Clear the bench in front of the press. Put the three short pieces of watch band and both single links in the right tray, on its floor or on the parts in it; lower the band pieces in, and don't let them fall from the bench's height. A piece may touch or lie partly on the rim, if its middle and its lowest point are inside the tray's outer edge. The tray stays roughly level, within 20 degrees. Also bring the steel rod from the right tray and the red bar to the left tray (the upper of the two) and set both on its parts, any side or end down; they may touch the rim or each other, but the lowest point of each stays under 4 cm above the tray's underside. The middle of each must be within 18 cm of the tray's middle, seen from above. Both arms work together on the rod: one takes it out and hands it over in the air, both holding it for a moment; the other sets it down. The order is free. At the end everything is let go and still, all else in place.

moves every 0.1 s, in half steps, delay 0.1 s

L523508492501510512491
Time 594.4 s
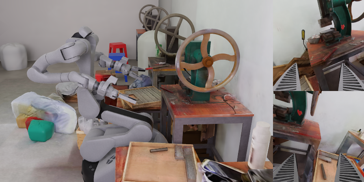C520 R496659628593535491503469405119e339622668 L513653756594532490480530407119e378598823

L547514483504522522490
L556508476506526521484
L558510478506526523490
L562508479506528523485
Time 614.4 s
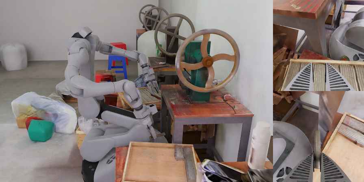C520 R526714618540590519549496413019e419627583 L541704786537580454411518458036e430602828

R509486527498486496490 L483502453502506496500
R505488534500486496490 L485500455504506496505
R503490544498482496490 L488496441505510491505e486520497
R502488556498478498490 L482496427505512491500e486524497
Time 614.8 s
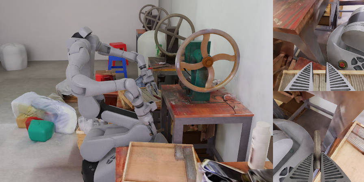C520 R526712626540589523560494420019e421626583 L538704774539580454409523464038e427604828

R503490532500486498490 L491494455501506494500
R505488532500486498490 L491496455503506494500
R502492542498480498490 L488496441505508491500
R504486556498476496490 L482494425505512491500
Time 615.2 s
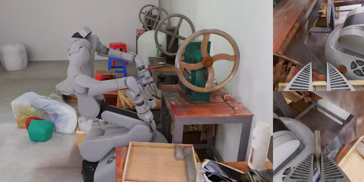C520 R526711634537589527569493428019e424626583 L536702763540579454409529470039e425607828

R507486533498486496490 L490498457504508496500
R508488537500486498490 L494494458503508494500e500516496
R503492546498482498490 L492492443505508489500e502520496
R504486556500478496490 L486488423505510489500
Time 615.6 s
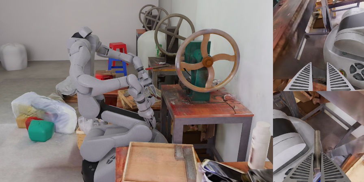C520 R526710643534589531578492438019e427626585 L534702752541579454409535478039e426608828

R505488534500486498490 L493492454503506494500
R508488535500486498490 L498488458503508492500
R505490546498480496490 L494492442505510489500
R504486556498476496490 L491486429505512489500
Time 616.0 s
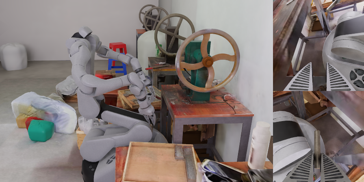C520 R526708651531589534585490448019e431627586 L531701740542578454410540484039e428610827

R508486535500486496490 L502484458503506492500e513520493
R510486537500486496490 L504484457503506492505e515524490
R503490548498480498490 L489490437505508491505
R504484560500478498490 L494482426505510487500
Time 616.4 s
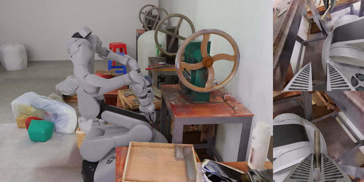C520 R525707660527589537591489460019e436627588 L528700729543578454411545492042e432613825

R511486533500488496490 L507480455501506490500
R507490533500486496490 L505480455501506492500
R501492546498480498490 L494488440505510489500
R506486554500478498490 L497480432505510487500
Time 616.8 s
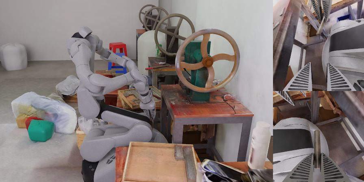C520 R525705668523589540595488472019e440627590 L526699718545577454413550498043e437617822

R510486535500486496490 L503480453503506492500
R509490527500490496490 L506480461501506494500
R503496528498488498490 L500488462501506494500
R503494528498488498490 L500488464501504494500
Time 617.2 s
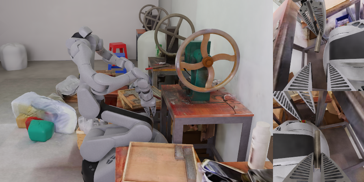C520 R526704676520589542597486482019e445627593 L525697709546576454416554505043e444622818

R506492521500492498490 L499490470501504494500
R504496516500494498490 L502490476
R501498512500494500490 L500494480500502498500
R501498512 L500494482500502498500
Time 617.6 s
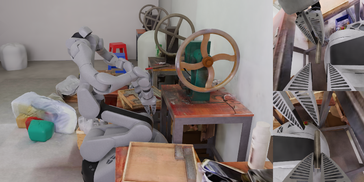C520 R526703680518589542598486488019e448626594 L524696704547575454418557507043e447625816

R505498508498496498490 L500496484
R503500508 L499496486500502498500
R503498508500496500490 L499496488502502498500
R501500506 L499496488
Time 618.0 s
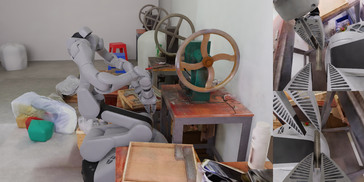C520 R526702682517589543598485491019e449626595 L524696701548575453419557508043e448626814

R502500504 L503494490500502498500
L501496494
hold
R502502498
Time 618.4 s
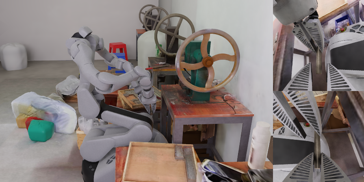C520 R526702683517589543599485492019e450626596 L524695700548574453419558509043e449627813

R502502498
hold
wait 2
L509514491
L517524486
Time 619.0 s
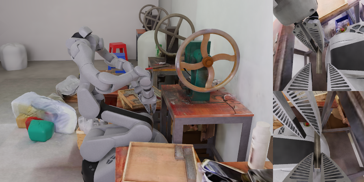C520 R526702683517589543599485492019e450626596 L524696699548574453419558510043e450627813

L518518484
L515512486500500498495
L513512489500500498495
L511510491
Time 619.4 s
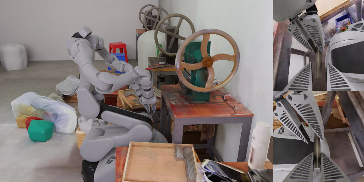C520 R526702683517589543599485492019e450626596 L527700697548574453419558510040e451630810

L509508491
L507506493
L506502495
L506504495
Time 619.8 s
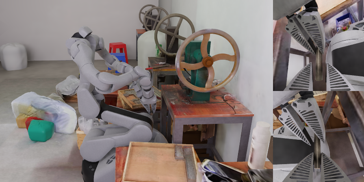C520 R526702683517589543599485492019e450626596 L528702696548574453419558510038e452631809

L506506495
L508508497
L506504497
L502502498500500500462
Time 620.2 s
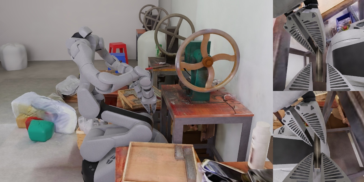C520 R526702683517589543599485492019e450626596 L529703695548574453419558510038e452631808

L500500498500500500462
L500498498500500500481
L500498498500500500481
L502498498498500500481
hold
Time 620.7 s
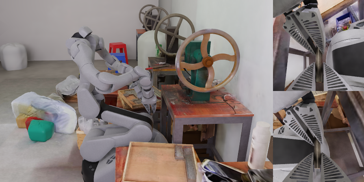C520 R526702683517589543599485492019e450626596 L529704695548574453419558510020e452632808

hold
hold
hold
R500500500500498500525
R500500500500498500525
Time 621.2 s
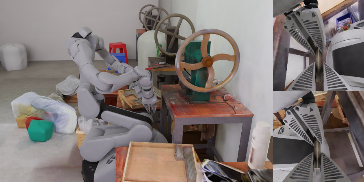C520 R526702683517589543599485492020e450626596 L529703695548574453419558509020e452632808

R500498500500500498521
hold
R501474494 L501500532
R503450490 L502498562
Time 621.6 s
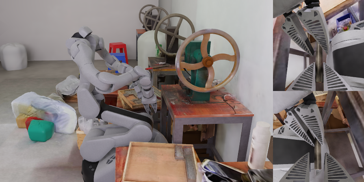C520 R526701683517589543599485492042e450626595 L530703696548574452419559509020e451631809

R507434487 L500504576
R507454491 L491510551
R510470499504508498500 L491510551503496506490
R511472505508516497500 L492506563499490510490
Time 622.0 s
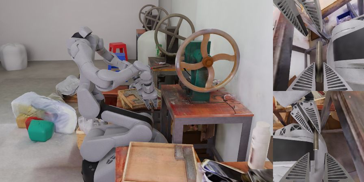C520 R528691681518588543598484491042e451622594 L531702708548574453419558508020e446623817

R506478503510518497500 L494506575499488510490
R498492502506512497500 L487512550501494508490
R498494504506512499500 L485514550499492508490
R507484511508516497500 L488510564497486512490
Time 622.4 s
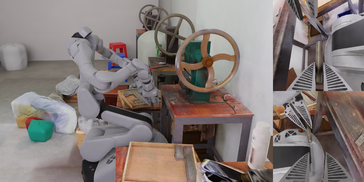C520 R530686682526585546596482479042e449624594 L531702719547576455416554502020e441615822

R509484513510520497500 L482520578499484514490
R499494512508512499500 L483518552499490510490
R497498512506512499500 L481520552499492512490e465498508
R508486515508516497500 L484512564497488514490e455500509
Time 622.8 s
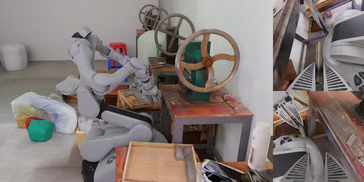C520 R533682683534582547592480467042e448628595 L530702732546578458413548493020e435609826

R506486519510518497500 L477522573498484516490
R499494514508512499500e493512507 L474524545497490512490
R500498516508510499500e495512507 L479520548497490512490
R519484510508516495500 L482512562497486514490
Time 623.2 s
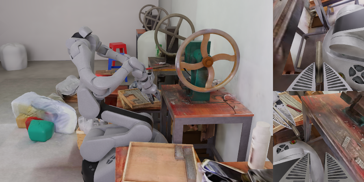C520 R536679686541578548588480456042e447633599 L529703744544580460410541484020e427608827

R516484516510518497500 L481516572498484516490e460508504
R500496518508510499500 L481518548497490512490e470514501
R502496518508512499500 L489514551497488510490
R514490517510516497500e499522526 L490508563497486512490
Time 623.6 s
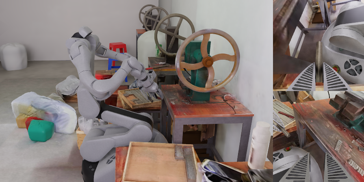C520 R540675688549573547581480445042e446638604 L527705756541583462409533475020e421608828

R515490525512516497500e501518526 L485510572497484514490
R517490512506512497500 L485512548497488510490
R511494513508512497500 L485514548497488510490
R515492512510518497500 L486510562495486515490
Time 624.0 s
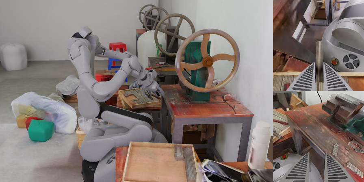C520 R544673690556569545574481436042e446642609 L525706768539585464410527466020e417608829

R512496519510518497500e489524531 L488510574495484515490
R509498511506512497500 L491508549497488510490
R511496513508512497494 L489508545497488510490
R518494514510516497494e488518523 L490506561497486512490
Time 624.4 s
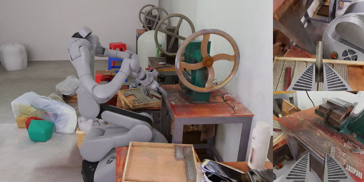C520 R548671692563565542566483427041e444646615 L524707780535587465412519457020e415607829

R514496519512518497500e488518523 L490508575497484514490
R513494511508512497500 L491506549497488510490
R509498513508512499500 L493506549497488510490
R520496514510516497500 L490508561495486513490
